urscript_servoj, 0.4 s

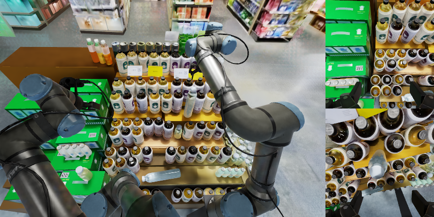R joints -73 -117 -49 -110 95 30, 654 -223 662, -10 4 -99, -23 -97 -2, 88. L joints -45 -55 -110 -85 72 40, 377 371 705, 47 -1 -88, 2 -100 3, 88. Camera -76 28 1259, 64 -2 -77, -1 -100 2
servoj([-1.2736, -2.0461, -0.8509, -1.9140, 1.6638, 0.5154]) # right
rq_move(0) # right
servoj([-0.7927, -0.9551, -1.9278, -1.4840, 1.2488, 0.6905]) # left
rq_move(0) # left

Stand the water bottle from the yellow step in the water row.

servoj([-1.2781, -2.1789, -0.7181, -1.9829, 1.6928, 0.5441]) # right
